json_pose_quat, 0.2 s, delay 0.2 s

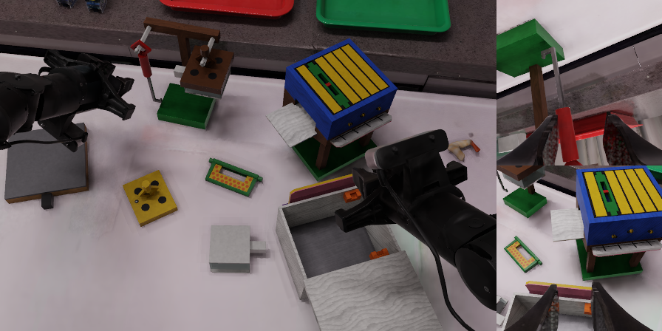R 325 -99 222, 71 42 -57, 50 -87 -1, 23. L 504 284 138, 72 -28 -64, 48 86 18, 33. Camera 2 15 752, 51 6 -86, 11 -99 0
{"right": {"position": [0.325, -0.099, 0.222], "rotation": [0.124, -0.855, -0.227, -0.449], "gripper": 0.023}, "left": {"position": [0.504, 0.284, 0.138], "rotation": [0.426, 0.266, 0.864, -0.028], "gripper": 0.033}}

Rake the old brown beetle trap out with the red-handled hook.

{"right": {"rotation": [0.125, -0.855, -0.227, -0.450], "gripper": 0.024}, "left": {"position": [0.509, 0.266, 0.157], "rotation": [0.448, 0.216, 0.861, -0.110], "gripper": 0.034}}
